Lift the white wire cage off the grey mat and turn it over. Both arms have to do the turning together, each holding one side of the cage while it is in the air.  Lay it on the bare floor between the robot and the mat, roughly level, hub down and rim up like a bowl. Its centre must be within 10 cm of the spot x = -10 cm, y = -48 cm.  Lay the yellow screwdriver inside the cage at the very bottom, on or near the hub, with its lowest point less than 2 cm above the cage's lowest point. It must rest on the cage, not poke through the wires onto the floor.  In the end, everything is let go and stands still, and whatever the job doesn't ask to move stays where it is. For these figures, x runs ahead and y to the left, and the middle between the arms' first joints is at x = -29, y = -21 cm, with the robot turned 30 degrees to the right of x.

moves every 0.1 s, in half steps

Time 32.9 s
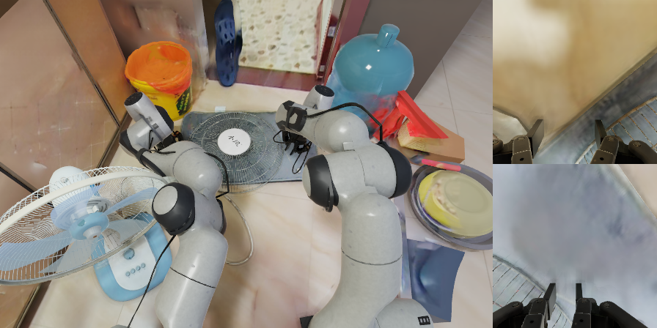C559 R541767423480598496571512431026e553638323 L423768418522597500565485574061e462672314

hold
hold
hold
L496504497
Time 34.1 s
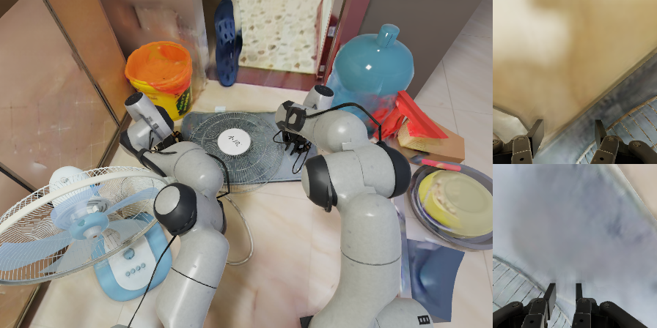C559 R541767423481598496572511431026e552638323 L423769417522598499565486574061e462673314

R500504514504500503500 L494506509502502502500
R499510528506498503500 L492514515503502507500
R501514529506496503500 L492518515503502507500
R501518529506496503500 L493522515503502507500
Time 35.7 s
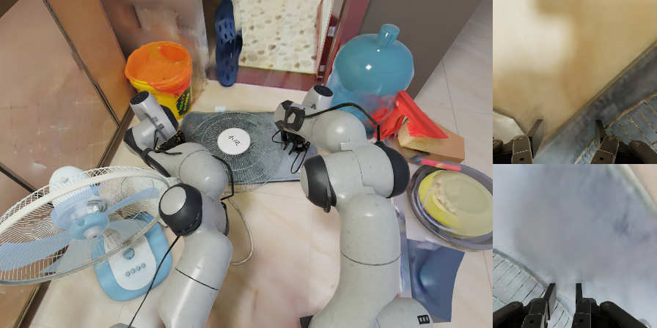C559 R540766424480598497572512432026e551638323 L424769419517599500568488573061e465674314

R426474516 L580474509
R429448513502502502500 L582448507499498494500
R439422502501504504500 L592420505498500489500
R449400490499504506500 L601400500496502487500
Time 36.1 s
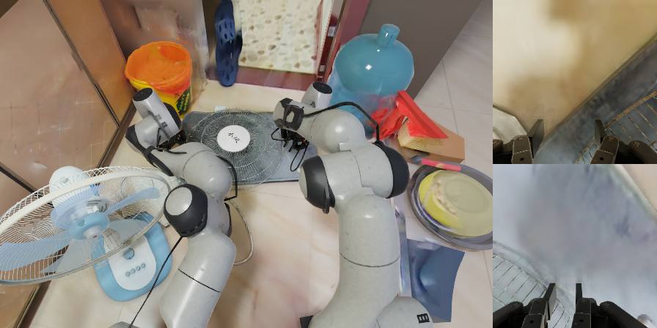C559 R540762426481598499571513431026e551636322 L424764420513599502569490572061e467673313

R462384472497506506500 L615382492493506483500
R457410467497504506500 L611404490493504481500
R461410455497504508500 L614400486493506479500
R466408446494506509500 L620396483491506478500
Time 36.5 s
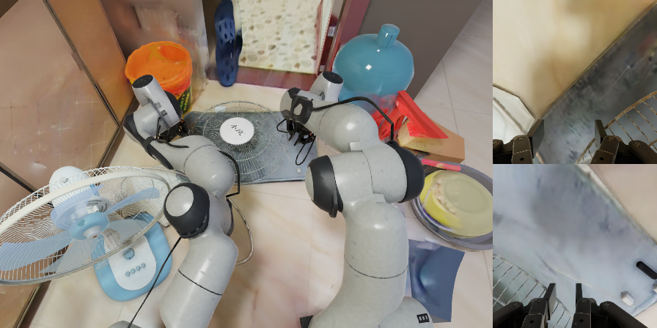C559 R544749423480598500568514428026e552628316 L428751421514599501571490570061e469667312

R474400437494508511500 L629384478490510476500
R466418450496506510500 L621406481491508478500
R471408445496506512500 L625396482492510476500
R472402437496508513500 L627390480492512476500
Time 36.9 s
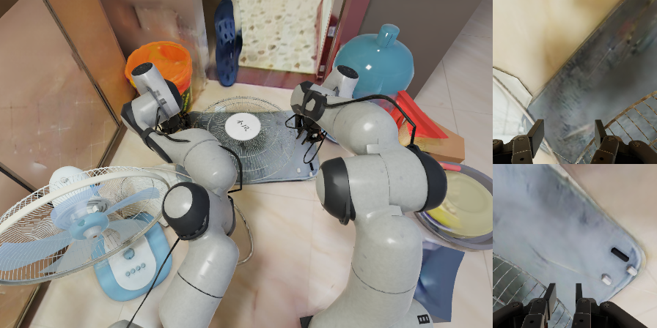C559 R549738417478597499564514425026e555620309 L434739419517599498573489568061e470661311

R462422449496506513500 L616412482491510478500
R467410442497508516500 L623398479492512476500
R468400438499510518500 L625388476492514474500
R457420451499506518500 L615408478492512476500
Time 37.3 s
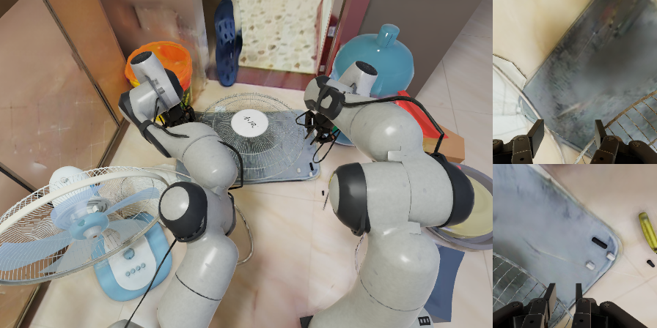C559 R555727409474597499560515422026e559613300 L440729418522598496575486565061e470656309

R458408445500508522500 L618396473490514474500
R459398439500510526500 L619388467490514472500
R451418454500506522500 L608406469490512474500
R442438470501502518500 L597426475491510478500
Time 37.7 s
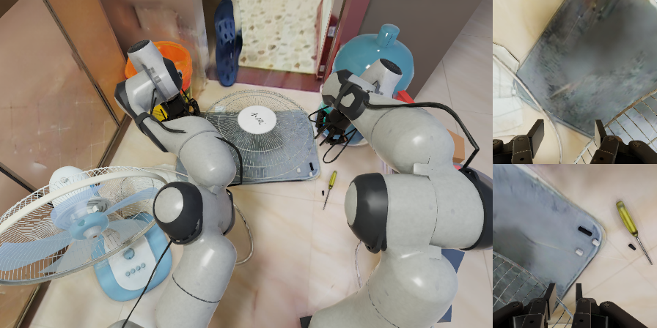C559 R560717401468595500554518418026e562607291 L446718415527596494576482562061e469651308

R429462488504498515500 L582448481493508483500
R423480502502496512500 L576466484492506485500
R424486508502496511500 L573472486492506485500
R425486510502496511500 L575472486492506485500
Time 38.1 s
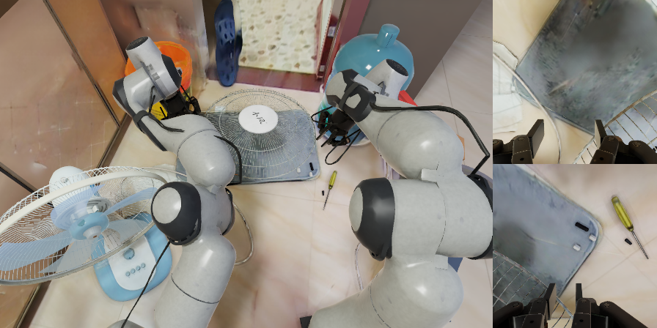C559 R561715399467594500553519417026e562605288 L447716415528596494576482562061e469650308

R425484514502496511500 L575472486492506485500
R425482514502496511500 L575472486492506485500
R425482514504496511500 L575472486492506485500
R437452490505500519507 L589442474489510478500
R449422463506502527507 L603410464489512470500
R457392438506506535514 L615382452486514461500
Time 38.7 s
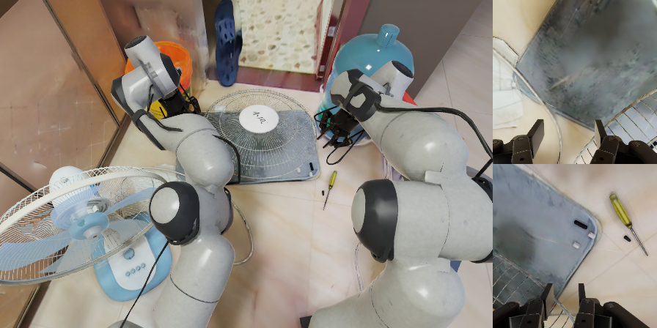C559 R562713397463593501550521416033e563604286 L448714413530595491577481561061e467649308

R450402447507502532508 L610390459490512464500
R451394439509502532507 L612382457490512460500
R446396434510502536507 L611380453491512458500
R439422452507500530506 L602402460490510462500
